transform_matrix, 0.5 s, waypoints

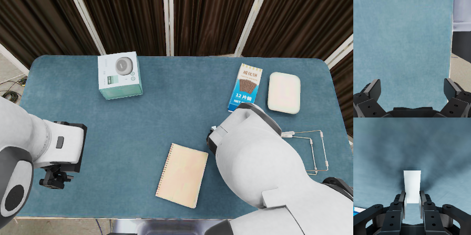R 510 -169 23, 58 20 -79, -32 95 0, 17. L 331 251 323, 1 2 -100, -100 0 -1, 85. Camera 244 -15 872, 35 1 -94, 3 -100 0
right matrix: -0.749 -0.319 0.581 0.510 -0.252 0.948 0.196 -0.169 -0.613 0.000 -0.790 0.023; gripper: 0.017
left matrix: 0.005 -1.000 0.013 0.331 -1.000 -0.005 0.025 0.251 -0.025 -0.013 -1.000 0.323; gripper: 0.085

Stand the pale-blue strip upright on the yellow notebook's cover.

right matrix: -0.892 -0.232 0.388 0.501 -0.172 0.968 0.184 -0.163 -0.418 0.098 -0.903 0.072; gripper: 0.000
